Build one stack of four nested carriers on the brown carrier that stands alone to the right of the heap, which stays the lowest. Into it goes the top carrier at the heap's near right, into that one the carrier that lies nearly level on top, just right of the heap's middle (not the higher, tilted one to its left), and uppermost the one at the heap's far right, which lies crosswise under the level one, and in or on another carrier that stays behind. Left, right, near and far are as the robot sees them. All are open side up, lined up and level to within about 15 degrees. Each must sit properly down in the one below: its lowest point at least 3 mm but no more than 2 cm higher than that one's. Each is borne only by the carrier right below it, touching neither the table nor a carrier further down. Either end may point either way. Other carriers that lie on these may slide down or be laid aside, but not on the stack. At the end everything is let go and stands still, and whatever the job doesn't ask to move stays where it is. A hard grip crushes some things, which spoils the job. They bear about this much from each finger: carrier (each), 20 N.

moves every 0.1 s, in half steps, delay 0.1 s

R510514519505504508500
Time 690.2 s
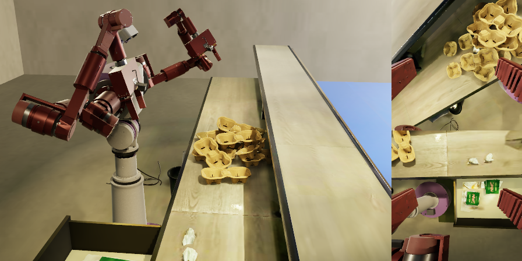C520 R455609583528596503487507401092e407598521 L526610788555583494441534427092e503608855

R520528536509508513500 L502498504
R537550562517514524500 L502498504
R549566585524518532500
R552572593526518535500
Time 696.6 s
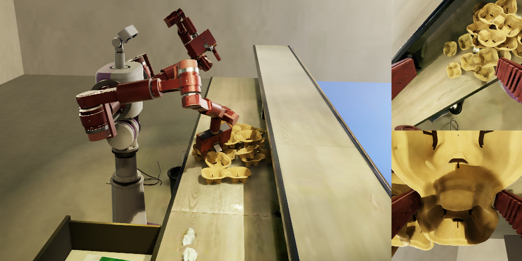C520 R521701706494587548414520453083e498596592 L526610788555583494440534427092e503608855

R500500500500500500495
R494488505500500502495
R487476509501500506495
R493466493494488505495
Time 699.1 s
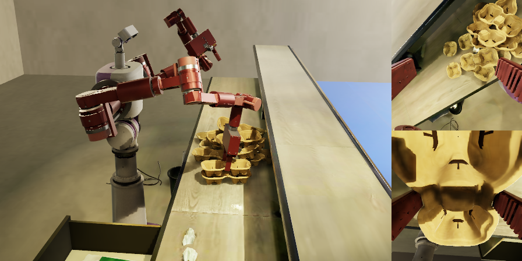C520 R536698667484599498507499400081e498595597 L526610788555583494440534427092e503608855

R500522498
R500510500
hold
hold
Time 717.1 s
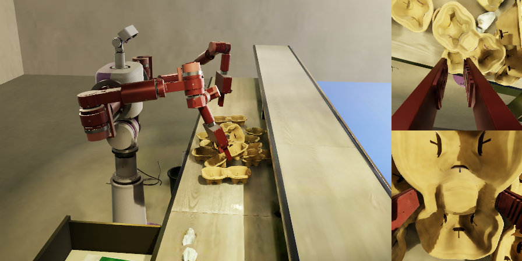C520 R539699699542591502528489404089e501602611 L536664787491600497520499402017e502630858

R500500498500500500494
R500500500500500500494
R500500500500500500494
R500500500500500500494
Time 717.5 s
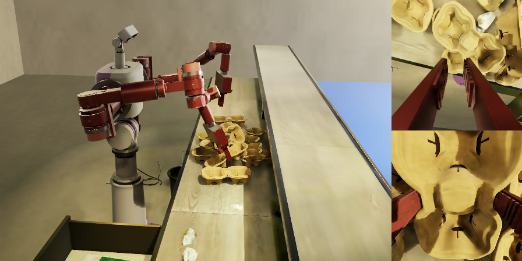C520 R539699698542591502528489404082e501602610 L536664787491600497520499402017e502630858

R500500498500500500495
hold
hold
R500500500500500500507
R500490502500500504500
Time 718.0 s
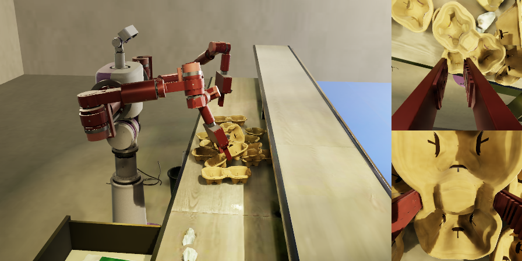C520 R539699698542591502527489404080e501602610 L536664787491600497520499402017e502630858

R500480502499500506500
R502466502499502510500 L505504473502492500500
R502458502500502514500 L511508449502484498500
R503456488500506518500 L519514413502476496500
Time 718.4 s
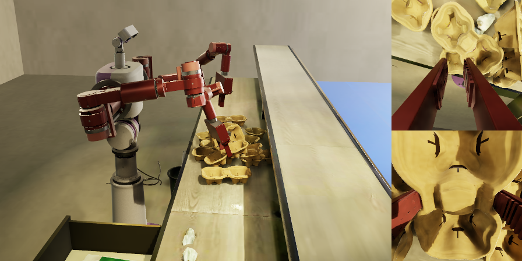C520 R539694699536593501528490404080e501601610 L536665784491600498525500403017e504629855

R499458474501508524500 L524518391503470494500
R496472448501512528500 L524518383503470494500
R494484426501518530500 L524518383503468494500
R493494418501518526500 L524528389503468494500
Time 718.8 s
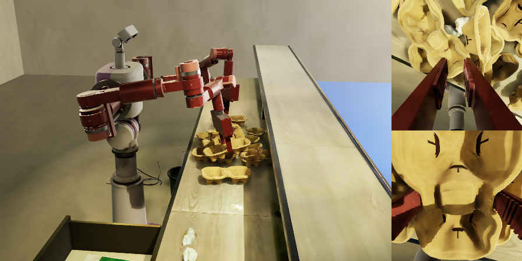C520 R539686691518598499522495403080e500600604 L541668761496600499548501412017e513628840

R495504416502516522500 L523538393502470496500
R495514420502514518500 L514562426502482496500
R496522426501514512500 L507580455502492498500
R496518446503510506500 L504564479500494500500
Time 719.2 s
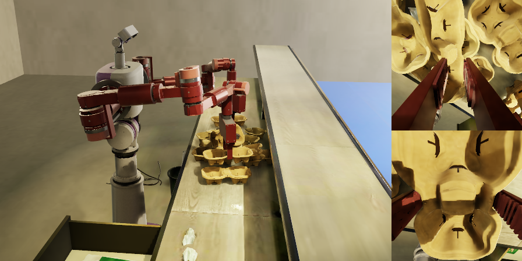C520 R538688673503600499511499401080e499603591 L546679742500600500563500422017e519628826

R498514462502506504500 L499540492
R500508480 L500520496
R500502496 L500504498
hold
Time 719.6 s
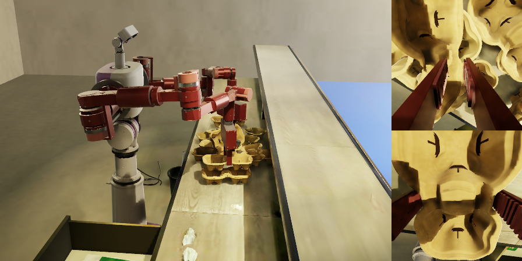C520 R537690666500600500507500400080e498604585 L546686740499600500564500423017e519633824

hold
R500502500 L498500502
R498504500
R498504500 L498500502
R500506500 L496502504
R500506500498500498500 L496502504
R498504498 L496500504
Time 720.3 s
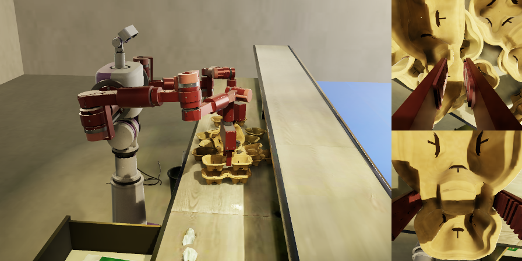C520 R537691666500600500507500400080e498605585 L546687741499600500564500423017e519633825

R498504500 L496500504
hold
R500504500 L498500502
R500504500 L496500504
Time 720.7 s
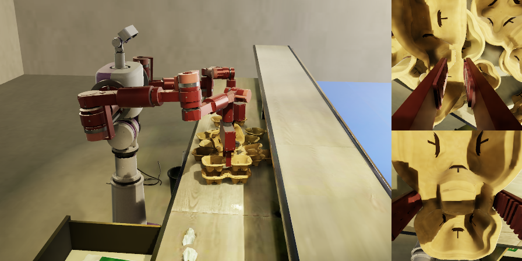C520 R537692666501600500507499400080e498605585 L545687741500600500564500423017e519633826

R498504500 L496502504
R498506500 L496502504
R500506500500500498500 L496500504
R500504498 L496500504
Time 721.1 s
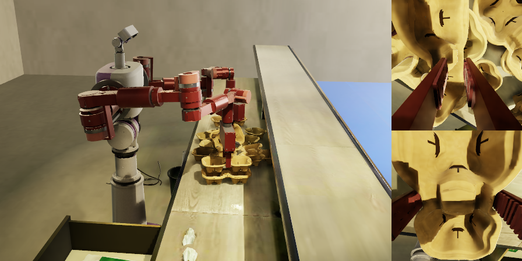C520 R536693667501600500507499400080e498605585 L545687742499600500564500423017e518633826

R500504498 L496500504
hold
R500504500
R500504500 L498500502
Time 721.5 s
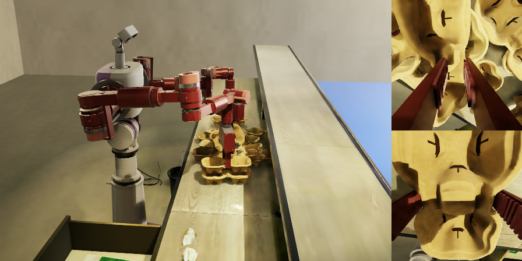C520 R536694667502600499507499400080e498605585 L544687742500600500564500423017e518633827

R500506500 L496502504
R500506500 L496502504
R500504500 L496500504
R500504500 L496500504
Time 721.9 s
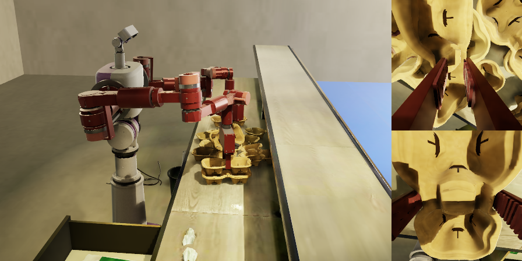C520 R536695666502600499507499400080e498606585 L544687743499600500564500423017e518634828

R500506500 L496502504
R500506500 L498502504
R500504500 L498500504
R500504500 L496500504
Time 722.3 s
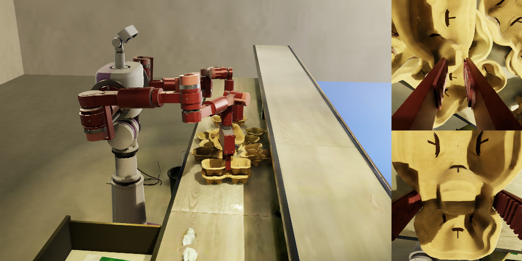C520 R536696666502600499507499400080e498606585 L543687744499600500564500423017e518634828

R500506500 L496502504
R500506500 L498502504
R500504500 L498502504
R498504500 L496500502
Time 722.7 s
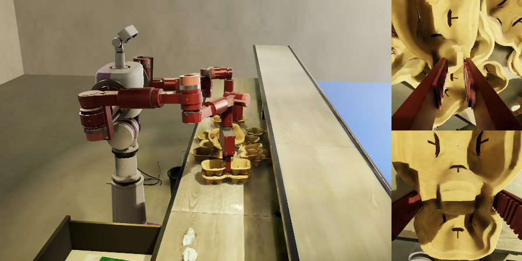C520 R536697666502600499507499400080e498607585 L543688745499600500564500423017e517634829

R500504500 L496500502
R500504500 L498502504
R500506500 L498502504
R500506500 L496502504
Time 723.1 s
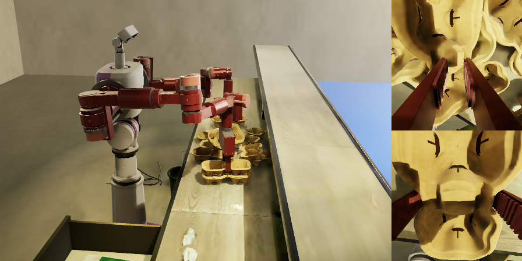C520 R536698666502600499507499400080e498607585 L542688745499600500564500423017e517634830

R500504500 L496502504
R500504500 L498500504
R500504500 L498500504
R500504500 L498500504
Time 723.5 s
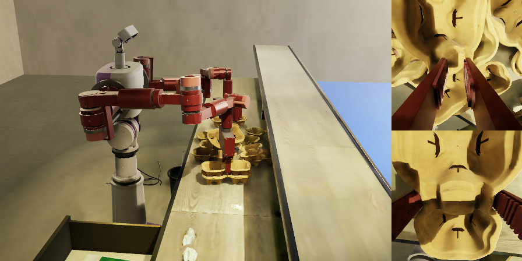C520 R536698666502600499507499400080e498608585 L542688746499600500564500423017e517635831

R500504500 L498502504
R500506500 L496502502
R500506500 L496500502
R500504500 L498500504
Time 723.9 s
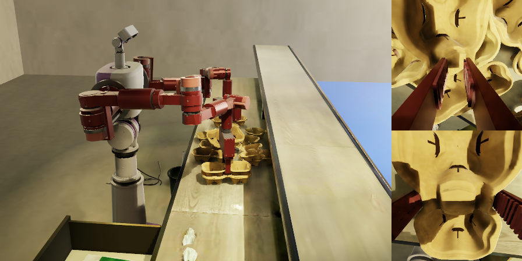C520 R536700666502600499507499400080e498608585 L541688747499600500564500423017e516635832

R500504500 L498502504
R500506500 L498502504
R500506500
R500504500 L498500502
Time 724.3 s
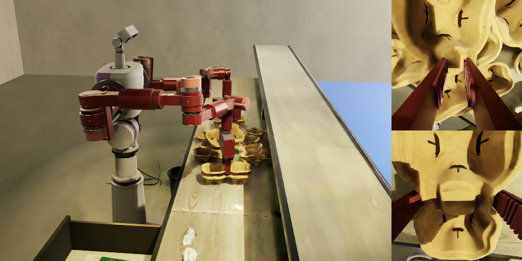C520 R536701666502600499507499400080e499609585 L541689747499600500564500423017e516635832

R500504500 L496500502
R500504500 L498502502
R500504500 L498502502
R500506500 L498500502
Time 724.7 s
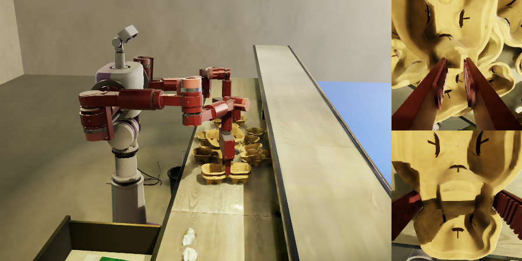C520 R536701666502600499507499400080e499609585 L541689748499600500564500423017e516635833

R500506500 L498500502
hold
hold
hold
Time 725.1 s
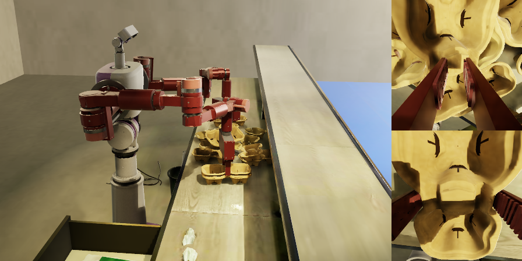C520 R536702666502600499507499400080e499610585 L540689748499600500564500423017e516635833

hold
R498500500500500498514 L504482496500500500540
R500498500500500498512 L507466491500500500540
R500484500 L518456478496490498540
R498472498 L527452467490482497535
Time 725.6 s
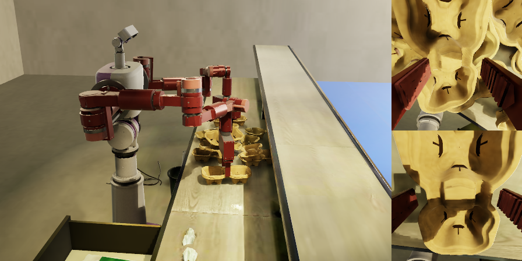C520 R536702666502600499507499400092e498609584 L541685747499600499566500425065e516634832

R494454481 L534478460481468494519
R490442463 L537502456475454491500
R480442430 L539512452471450491500
R471448403 L543512453471450489500
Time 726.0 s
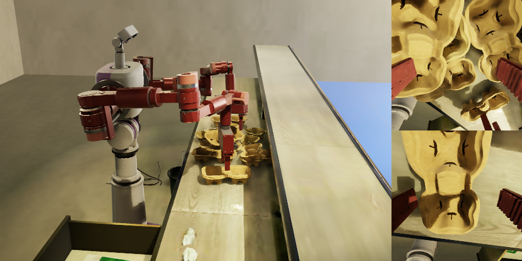C520 R534692661502600499507499400092e495604578 L549680738507599485584486447092e517634831

R468448391 L554530456475454491500
R472446386 L564548455477456492500
R470450387 L555550468487470493500
R467454385 L546546481496484496500
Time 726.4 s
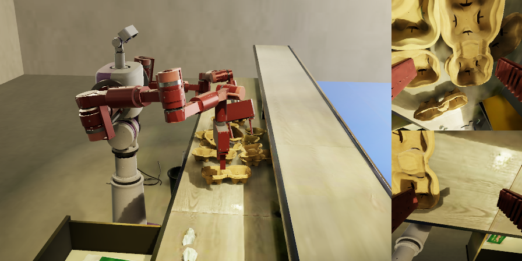C520 R528681638502600499507499400092e483597559 L561687728521594472595473482092e515642832

R468462391 L537540486498486498500e499538476
R471468397 L531536487498488498500e497540476
R478480422 L515522492
R484490449 L502506498
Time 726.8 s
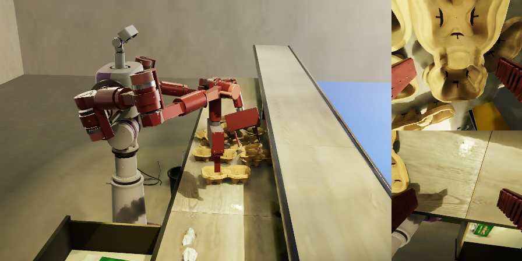C520 R521673615503600499507499400092e467595543 L569695725525593472596472492092e515648828

R491496477
R499498494 Le498510496
Le498510496
hold
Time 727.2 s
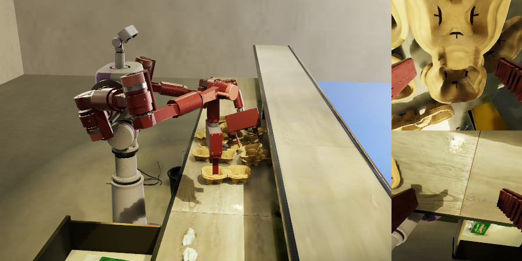C520 R520673610503600499507499400092e462595539 L569696725526593472596471493092e515650827

hold
hold
L506508497500502504500
L510516495501502508500
L508516495501502510500
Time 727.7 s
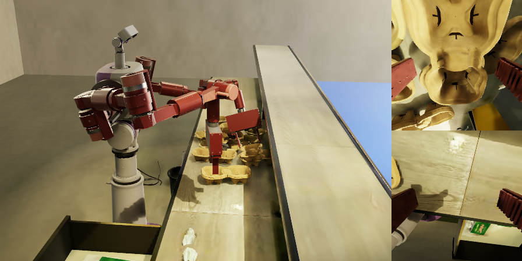C520 R520672610503600499507499400092e462595539 L570697725524593472596473492092e515650826

L508514495501502510500
L504508496e500514482
Le499514490
hold
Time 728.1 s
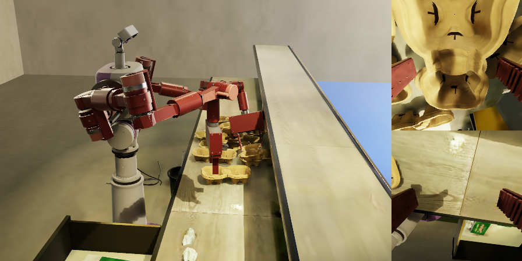C520 R520672610503600499507499400092e462595539 L571699724519594472597478491092e516651823

hold
hold
L502508498
L504518496502502498500
L502516496
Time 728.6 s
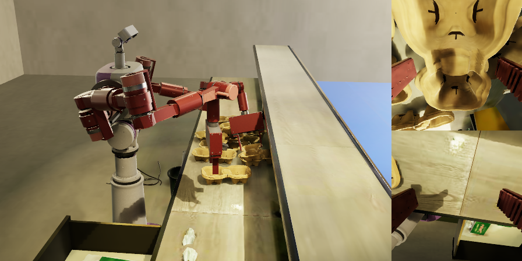C520 R520672610503600499507499400092e462595539 L571700724518594472597478491092e515652822

L500512498
L502506498
Le497512494
Le498512496
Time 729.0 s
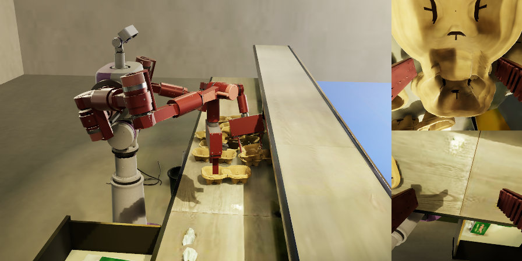C520 R520672610503600499507499400092e462595539 L571702723519594473597478490092e515653822

hold
hold
hold
L500500500500500500495
L500500500500500500495
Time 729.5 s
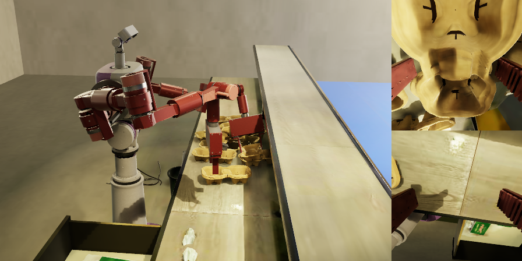C520 R520672610503600499507499400092e462595539 L571702723519594473597478490091e515654821

L500500500500500500494
L500500500500500500494
L500500500500500500494
L500500500500500500494
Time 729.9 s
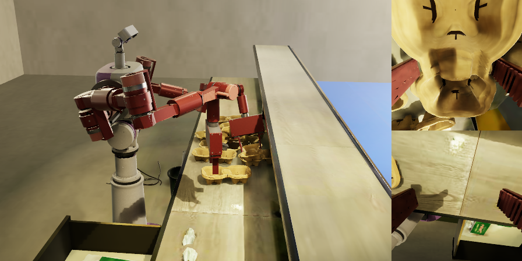C520 R520672610503600499507499400092e462595539 L571702723519594473597478490083e515654821

L500500500500500500495
L500500500500500500495
hold
L500500500500500500507
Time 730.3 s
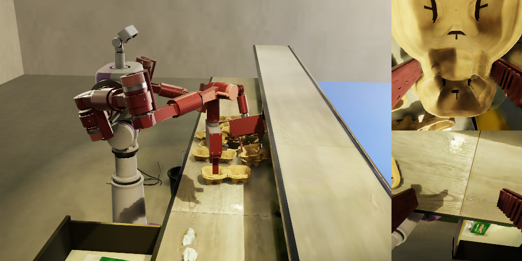C520 R520672610503600499507499400092e462595539 L571702723519594473597478490081e515654821

hold
hold
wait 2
L502496502500504496500
L505494506499508492500
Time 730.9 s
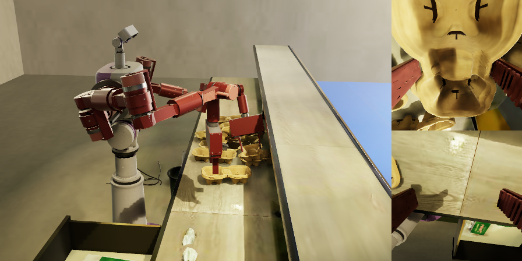C520 R520672610503600499507499400092e462595539 L572702723519594473597477490081e515654821

L505492506499508490500
L505490506497506490500
L502490504497504492500
L502490504499502492500
